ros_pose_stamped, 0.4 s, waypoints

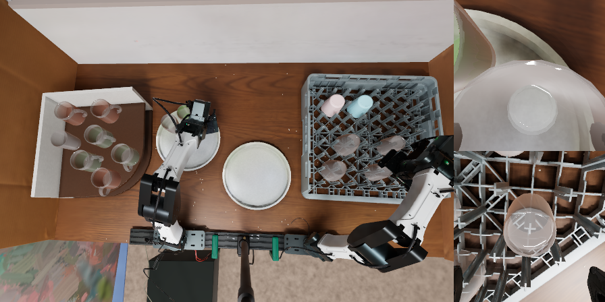R 271 -491 171, 12 -11 -99, -69 -72 -1, 81. L 452 179 78, 41 8 -91, 19 -98 0, 83. Camera 146 7 1042, 20 7 -98, 3 -100 -6
right_pose: {position: {x: 0.2709, y: -0.4908, z: 0.1711}, orientation: {x: 0.925, y: -0.371, z: 0.077, w: 0.027}}
right_gripper: {position: 0.0805}
left_pose: {position: {x: 0.4525, y: 0.1788, z: 0.0776}, orientation: {x: -0.973, y: -0.094, z: -0.211, w: 0.020}}
left_gripper: {position: 0.0827}

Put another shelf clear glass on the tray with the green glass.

right_pose: {position: {x: 0.2707, y: -0.4907, z: 0.1711}, orientation: {x: 0.925, y: -0.371, z: 0.076, w: 0.026}}
right_gripper: {position: 0.0806}
left_pose: {position: {x: 0.4518, y: 0.1784, z: 0.0759}, orientation: {x: -0.973, y: -0.094, z: -0.209, w: 0.022}}
left_gripper: {position: 0.0971}
